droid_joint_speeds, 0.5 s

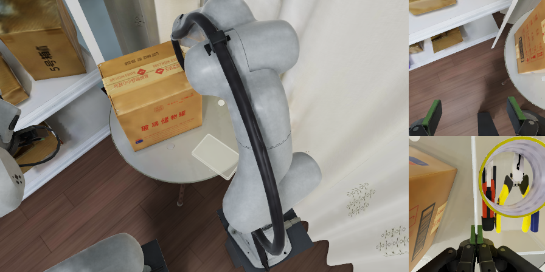R joints 7 27 -19 -115 25 132 -52, 566 -309 77, -8 18 -98, 43 -88 -20, 4. L joints 5 -62 5 -161 1 127 10, 349 276 395, 47 0 -88, -1 -100 -1, 91. Camera -119 5 1055, 41 -19 -89, -42 -91 0

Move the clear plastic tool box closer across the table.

[0.01, 0.00, 0.00, 0.00, -0.01, 0.00, 0.01, 1.00, 0.00, 0.00, 0.00, 0.00, 0.00, 0.00, 0.00, 0.00]
